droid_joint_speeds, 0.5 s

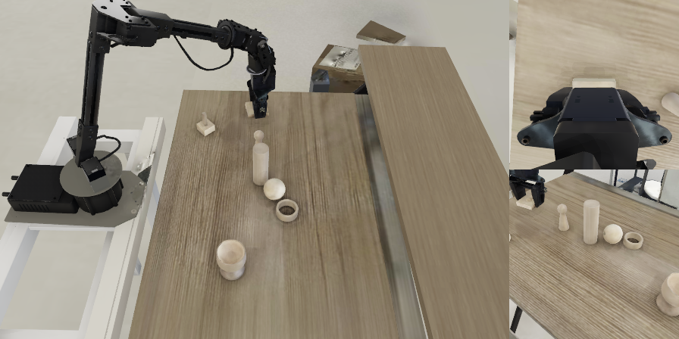R joints 37 22 4 1 61 23, 292 228 42, 0 1 -100, 24 -97 -1, 43. Camera 319 -478 645, -3 65 -76, 100 4 0

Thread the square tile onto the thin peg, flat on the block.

[0.23, -0.72, 0.73, 0.01, -0.04, -0.59, 0.36]
